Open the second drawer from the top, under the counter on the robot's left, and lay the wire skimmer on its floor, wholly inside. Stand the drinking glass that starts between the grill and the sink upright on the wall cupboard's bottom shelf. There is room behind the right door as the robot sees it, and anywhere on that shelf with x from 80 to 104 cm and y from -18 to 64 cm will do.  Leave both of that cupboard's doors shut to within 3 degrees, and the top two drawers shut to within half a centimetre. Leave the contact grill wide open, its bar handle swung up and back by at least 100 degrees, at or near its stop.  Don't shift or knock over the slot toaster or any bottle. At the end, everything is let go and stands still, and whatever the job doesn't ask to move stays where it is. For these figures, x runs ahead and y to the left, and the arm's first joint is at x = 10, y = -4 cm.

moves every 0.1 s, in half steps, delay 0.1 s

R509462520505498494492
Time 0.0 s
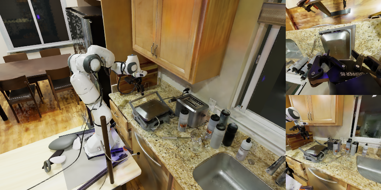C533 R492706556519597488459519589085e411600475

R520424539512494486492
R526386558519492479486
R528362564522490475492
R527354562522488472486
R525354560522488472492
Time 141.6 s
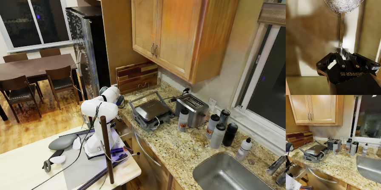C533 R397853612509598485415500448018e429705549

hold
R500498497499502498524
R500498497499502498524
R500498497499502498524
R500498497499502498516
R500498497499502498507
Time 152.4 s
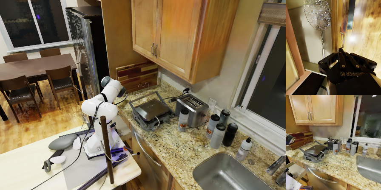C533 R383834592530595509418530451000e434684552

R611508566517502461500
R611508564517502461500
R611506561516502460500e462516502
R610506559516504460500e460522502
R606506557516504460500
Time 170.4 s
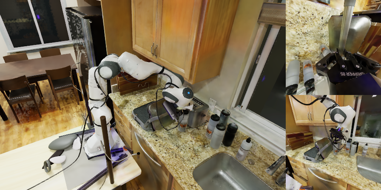C533 R553706499490582556450447568021e450603474

R519512479501502502490
R516508484
R512506486
R512502489
R512502489
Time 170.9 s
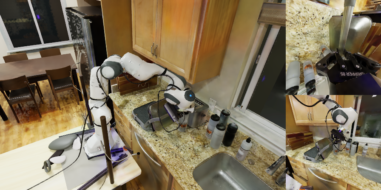C533 R554708497488581558450445567021e453604475

R512502489
R512502489
R512502489
R512502489
R512502489
R512502489
R512502489498502497534
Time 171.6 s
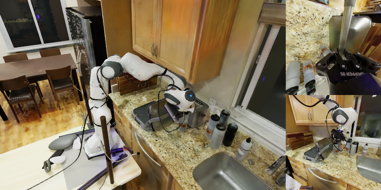C533 R554708497488581558450445567021e453604475

R512502489498502497534
R512502489498502497533
R504506495497502500525
R497510502498500501517
R495510506498500501508
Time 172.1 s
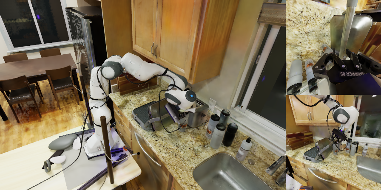C533 R556707495490581558450446568051e454604475

R496508505
R497504502
hold
hold
R497500500
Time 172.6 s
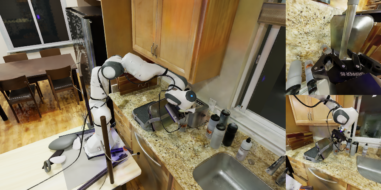C533 R556708496489581557450446568055e454605476

R496500501
R496500501
R496500501
R496498501
R499478488
R502458474
R504434458500500500510
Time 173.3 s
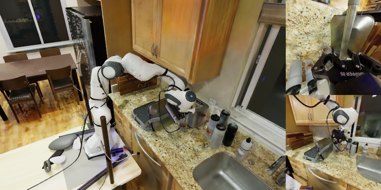C533 R556708496490581557450446568055e454604475

R505416445498500501510
R503400432498498504527
R503392424499498506519
R500420444497496507518
R496450463497496507509
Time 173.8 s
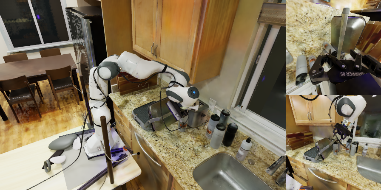C533 R558692485493581559450446568084e451603472

R493480483495496506500
R491494491496496508500
R490498493494496509500
R491496494496496508500
R495496493495496506500
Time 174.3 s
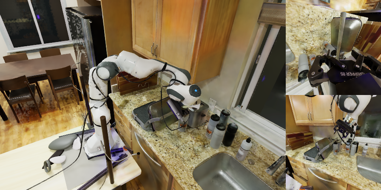C533 R558690484492581559450446568085e451603471

R501498494
R504500495
R505504497
R503504498
hold
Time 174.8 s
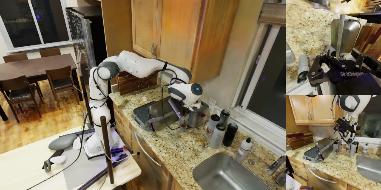C533 R557690484489582557451446568085e452603471

hold
hold
hold
hold
hold
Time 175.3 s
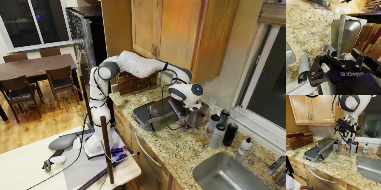C533 R558690483489582556451446568085e452604472

hold
hold
hold
hold
hold
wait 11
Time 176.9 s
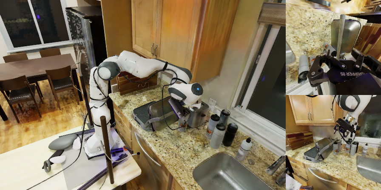C533 R558690483489582557451446568085e452603472

hold
hold
hold
hold
hold
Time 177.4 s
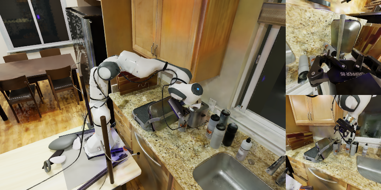C533 R558690483489582557451446568085e452603472

done
